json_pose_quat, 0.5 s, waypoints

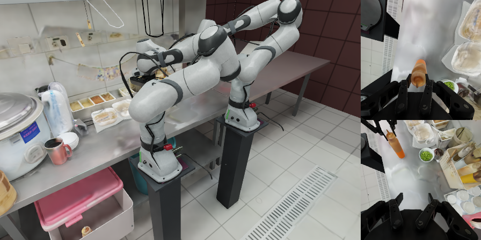R 346 -202 723, 11 32 -94, 94 -34 0, 77. L 307 116 652, 0 -7 -100, 97 26 -2, 44. Camera -692 685 1264, 66 -51 -55, -62 -79 0
{"right": {"position": [0.346, -0.202, 0.723], "rotation": [0.098, -0.807, -0.565, -0.139], "gripper": 0.077}, "left": {"position": [0.307, 0.116, 0.652], "rotation": [0.021, 0.609, 0.793, -0.029], "gripper": 0.044}}

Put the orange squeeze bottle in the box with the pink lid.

{"right": {"position": [0.345, -0.203, 0.723], "rotation": [0.099, -0.808, -0.563, -0.141], "gripper": 0.076}, "left": {"position": [0.277, 0.137, 0.700], "rotation": [0.029, 0.610, 0.792, -0.021], "gripper": 0.004}}
